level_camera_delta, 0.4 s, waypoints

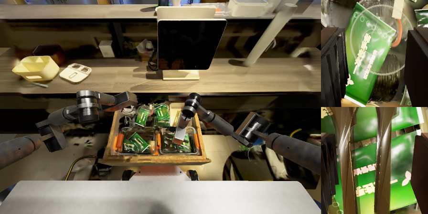R 102 658 215, -3 100 1, 30 0 95, 39. L -163 522 351, 23 86 46, 93 -34 17, 30. Base. Head 0 57. Camera 585, 0 84 54, 100 0 0

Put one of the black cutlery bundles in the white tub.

R507513504499500497498 L500500500500500500498 B500500500 E500499
